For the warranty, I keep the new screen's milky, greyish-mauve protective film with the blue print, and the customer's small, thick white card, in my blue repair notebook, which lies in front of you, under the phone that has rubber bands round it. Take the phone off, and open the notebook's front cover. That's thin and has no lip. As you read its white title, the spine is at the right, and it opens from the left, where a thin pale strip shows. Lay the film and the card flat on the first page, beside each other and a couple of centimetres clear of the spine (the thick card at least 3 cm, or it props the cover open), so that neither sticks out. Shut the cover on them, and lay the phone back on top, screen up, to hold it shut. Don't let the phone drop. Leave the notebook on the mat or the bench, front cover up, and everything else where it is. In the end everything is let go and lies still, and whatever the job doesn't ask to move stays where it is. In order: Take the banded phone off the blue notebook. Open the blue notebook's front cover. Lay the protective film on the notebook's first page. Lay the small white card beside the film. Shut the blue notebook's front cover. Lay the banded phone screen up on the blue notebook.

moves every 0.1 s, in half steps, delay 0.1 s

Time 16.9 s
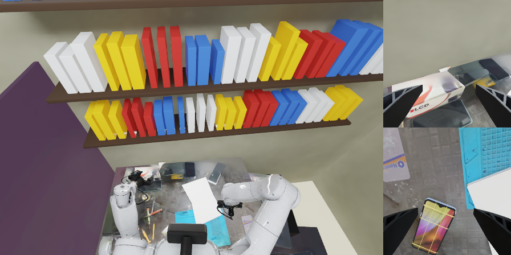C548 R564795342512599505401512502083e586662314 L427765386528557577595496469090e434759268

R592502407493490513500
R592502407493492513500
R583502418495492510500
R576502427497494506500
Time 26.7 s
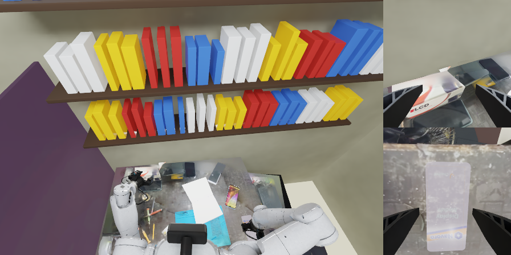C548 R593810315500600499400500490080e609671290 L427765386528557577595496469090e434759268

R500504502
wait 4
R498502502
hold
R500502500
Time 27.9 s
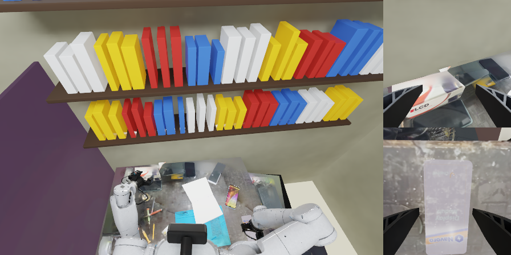C548 R593811315500600499400500490080e610672290 L427765386528557577595496469090e434759268

R500504500
hold
R500500500
hold
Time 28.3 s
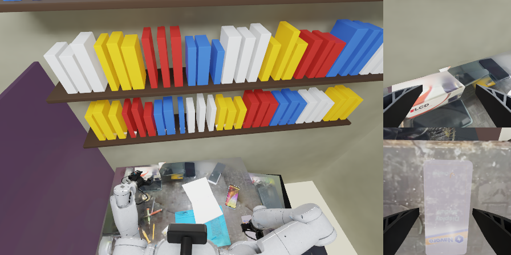C548 R593811315500600499400500490080e610673290 L427765386528557577595496469090e434759268

R500498500
hold
hold
hold
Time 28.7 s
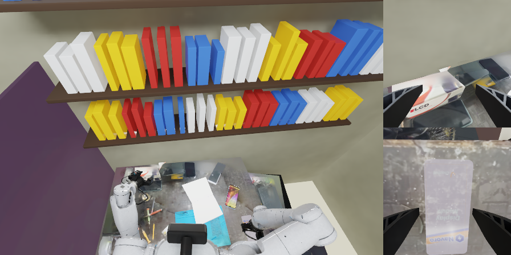C548 R593811315500600500400500490080e610673290 L427765386528557577595496469090e434759268

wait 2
R500502500
R500502500500500500477
R500500500500500500477
R500500500500500500486
R500500500500500500494
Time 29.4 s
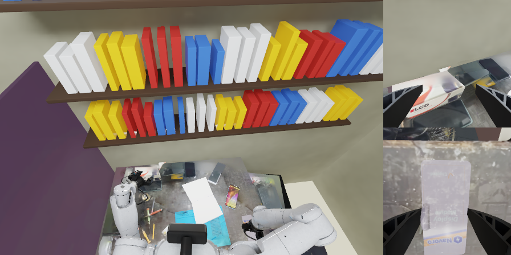C548 R593811315500600499400500490063e610673290 L427765386528557577595496469090e434759268

R500500500500500500494
R500500500500500500494
R500500500500500500504
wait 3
R500492500
R500482500
R496458502500502500500
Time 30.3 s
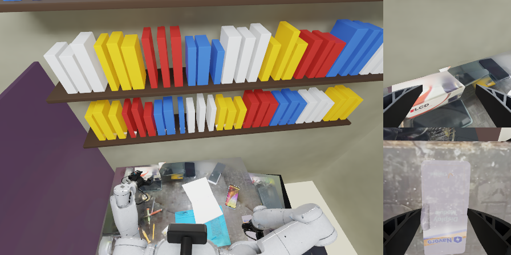C548 R593810315500600500400500490063e609671290 L427765386528557577595496469090e434759268

R492440503498504500500
R457436518500522498500
R427440533500538498500
R394466546502548502500
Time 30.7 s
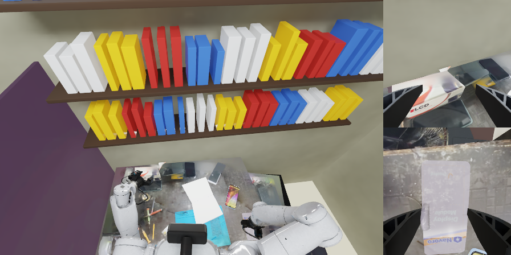C548 R588799317501600499400501503063e607664289 L427765386528557577595496469090e434759268

R386490554502554502500
R378502547500560502500
R380500551500562502500
R380500551500560502500
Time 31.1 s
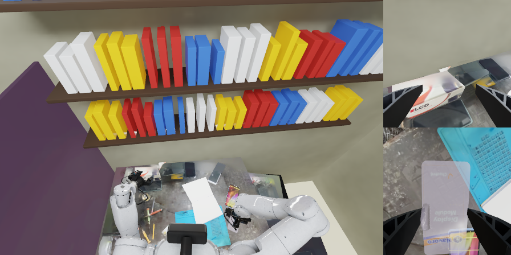C548 R566797327500600499411501546063e604670298 L427765386528557577595496469090e434759268

R382502553502562500500
R382502551500558500500
R382502551500554502500
R394500548502544502500
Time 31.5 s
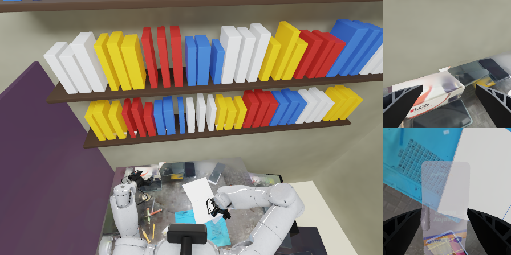C548 R543797337501600499441501581063e594678313 L427765386528557577595496469090e434759268

R405500541500534502500
R430500530500522500500
R450500523500514500500
R475500510500506502500
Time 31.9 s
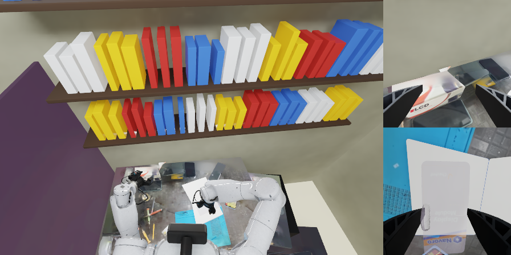C548 R527797344500600500461501592063e584684322 L427765386528557577595496469090e434759268

R490500505
hold
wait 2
R498522502
R496544504500502500500
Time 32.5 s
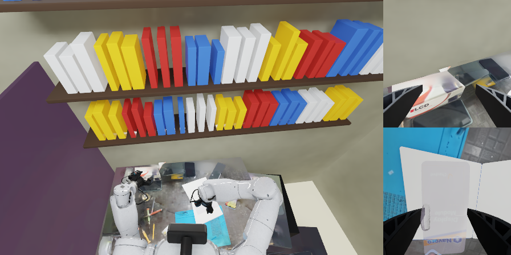C548 R524798346500600500463500593063e582686323 L427765386528557577595496469090e434759268

R498550500
R500544500
R502532500
R500522500
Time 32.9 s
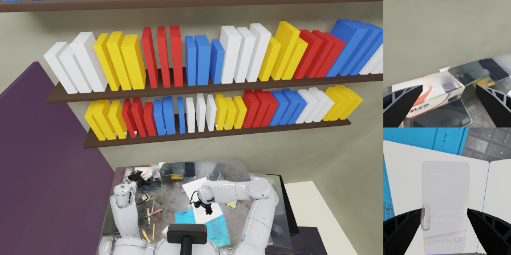C548 R524807346500600500463500593063e580691325 L427765386528557577595496469090e434759268

R500512500500500500514
R500506500500500500513
R500502500500500500509
hold
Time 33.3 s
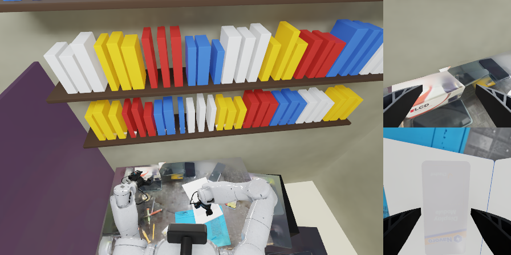C548 R524809346500600500464500593075e579693325 L427765386528557577595496469090e434759268

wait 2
R500482498
R500466498
R477444490500482500500
R454430478500466500500
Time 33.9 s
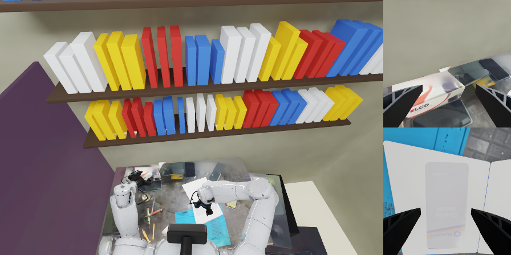C548 R523804345500600500461500592075e579690325 L427765386528557577595496469090e434759268

R429452464500444500507
R416482457502432500507
R419498453500428498500
R426500456500426498500
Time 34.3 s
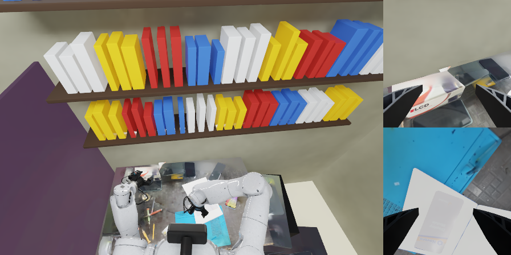C548 R509797338499600500428500570081e569682329 L427765386528557577595496469090e434759268

R430500462500428500500
R432500462500428500500
R432500464502428498500
R432502464502428498500
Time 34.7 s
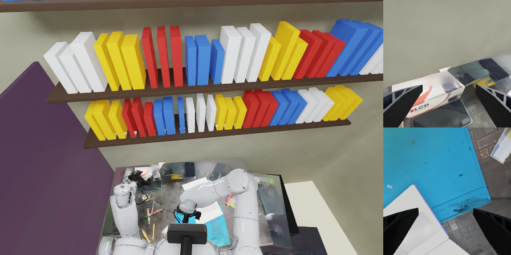C548 R494797330499600499403500524082e553679332 L427765386528557577595496469090e434759268

R430502464502430500500
R430500464502430500500
R424500463500428500500
R420500461500428500500
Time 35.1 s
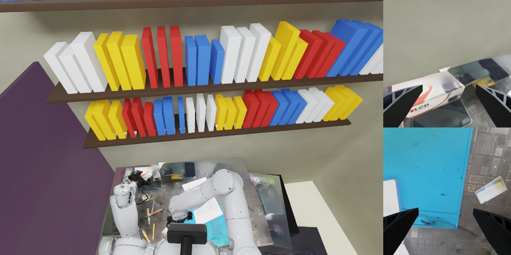C548 R481798323500600499404500472082e537678331 L427765386528557577595496469090e434759268

R418500461502434500500
R418500459502440502500
R435500466500458502500e463534493
R456500476500474500500e486542499
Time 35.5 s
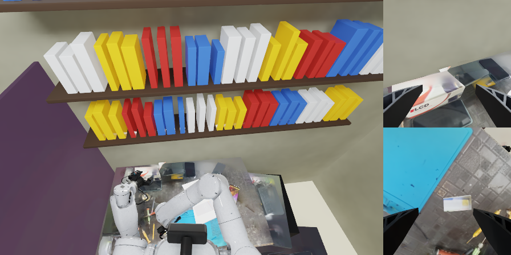C548 R465798315500600500426500432082e523679328 L427765386528557577595496469090e434759268

R475500486498490500500
R490500497
hold
hold
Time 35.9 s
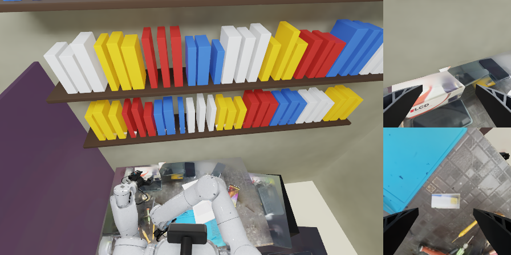C548 R461798313500600500432500427082e522684328 L427765386528557577595496469090e434759268

hold
R500522498500498500494
R502544496500498500494
R504558496500500500495e506562501
R502560498e510574501
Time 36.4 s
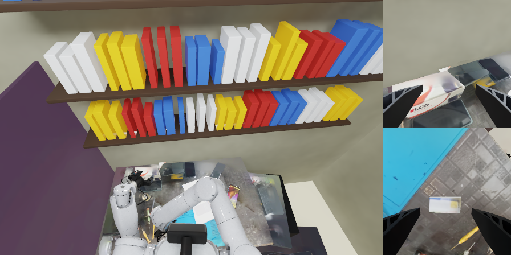C548 R461803312500600500433500426076e521688328 L427765386528557577595496469090e434759268

R502544496
R502526500
R500510504e510524501
Re510518501
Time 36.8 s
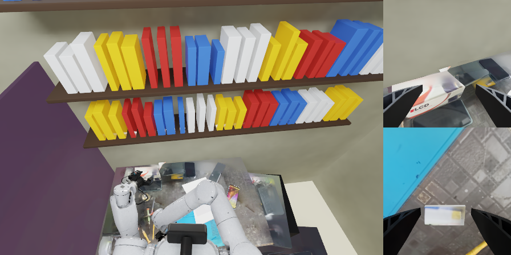C548 R461811312500600500433500426075e522697328 L427765386528557577595496469090e434759268

hold
hold
hold
R500502502500500500478
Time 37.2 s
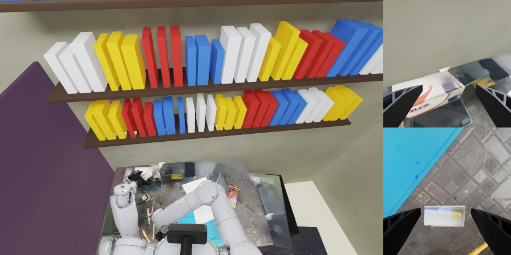C548 R461811312500600499433500426075e523699328 L427765386528557577595496469090e434759268

R500502502500500500478
R500502500500500500487
R500502500500500500495e518528500
R502484500500500500495e524522504
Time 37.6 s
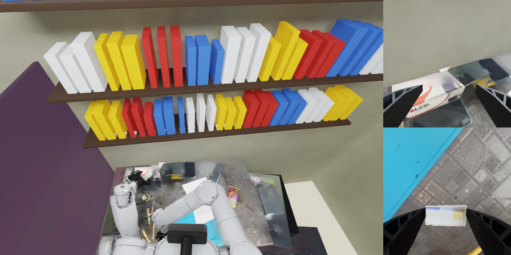C548 R461811312500600500433500426058e524699329 L427765386528557577595496469090e434759268

R502468498500502500495
R519440506500504500505
R539422513500506500500
R579444529502514502500
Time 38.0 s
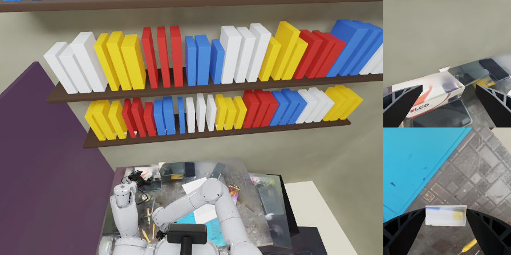C548 R464803312500600499431500428058e530698330 L427765386528557577595496469090e434759268

R608474534502518502500e614472514
R628494539500522498500
R626500537500524498500
R626502539502526500500
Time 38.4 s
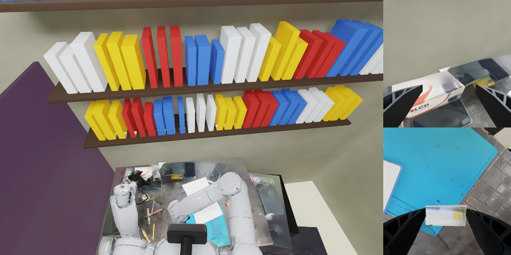C548 R485798319500600499422499438058e551690332 L427765386528557577595496469090e434759268

R626502537500526500500
R628502537500526498500
R628502537500524498500
R615502532500520498500
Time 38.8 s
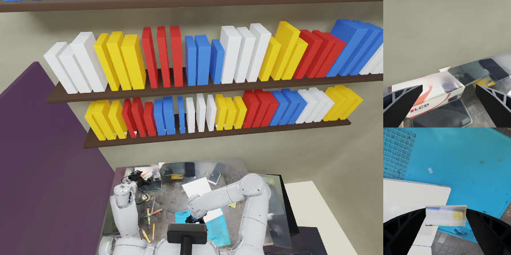C548 R510798326499600499412499453058e573686327 L427765386528557577595496469090e434759268

R603502529502516498500
R574500521502510500500
R556500515500506500500
R529500507
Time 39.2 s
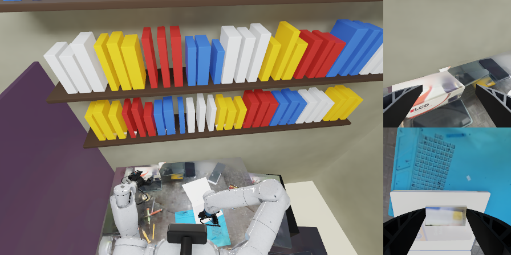C548 R527798331499600499408499462058e588683320 L427765386528557577595496469090e434759268

R512502503
hold
hold
R504520502
R504540502
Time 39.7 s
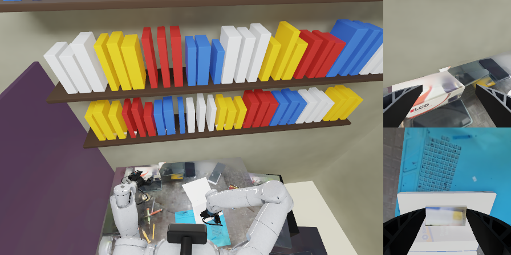C548 R530799332499600499407499463058e590683318 L427765386528557577595496469090e434759268

R502546500
R502540500
R502530500
R502522500
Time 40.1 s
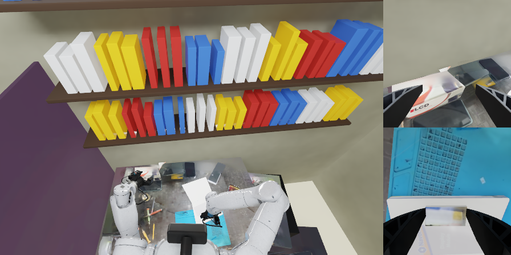C548 R530807332499600499407499463058e588688320 L427765386528557577595496469090e434759268

R500512500500498498514
R500504500502498498514
R500502500502498500510
hold
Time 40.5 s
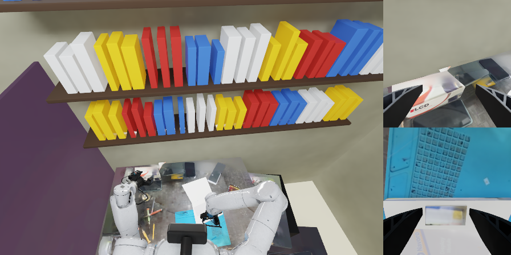C548 R530809332500600500407500462071e587689320 L427765386528557577595496469090e434759268

hold
hold
hold
hold
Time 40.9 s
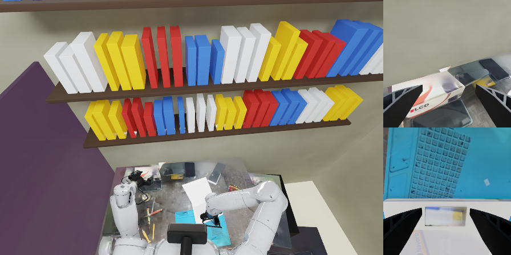C548 R530809332500600500408500462072e587689320 L427765386528557577595496469090e434759268

hold
R500480500
R500462502
R489440535502510496500
R479430562501518492500
R463454604507528487507
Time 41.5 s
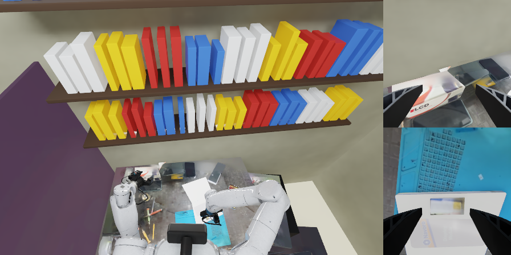C548 R530800335502600499406502467072e586685321 L427765386528557577595496469090e434759268

R459484624510538481507
R454498631512542479500
R452500631514544481500
R454500631516546480500
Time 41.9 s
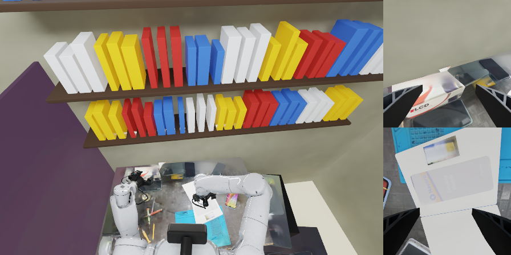C548 R523796359516599503402516494078e569686329 L427765386528557577595496469090e434759268

R453500629516544480500
R454500617515536485500
R457500604515530489500
R469500575511520493500
